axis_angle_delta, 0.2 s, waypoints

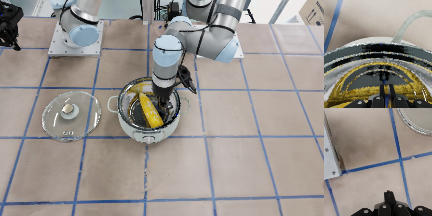R 249 -511 186, 0 0 -100, 98 -19 0, 3. L 452 49 89, 0 0 -100, 92 40 0, 10. Camera 867 0 804, -49 6 -87, 3 100 6

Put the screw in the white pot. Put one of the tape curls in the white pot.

right position: 7.8 8.5 1.0; rotation: 0.00 0.00 1.00 10.0; gripper: 0.0
left position: -0.1 0.1 -1.5; rotation: -0.02 0.71 0.70 0.1; gripper: 3.2
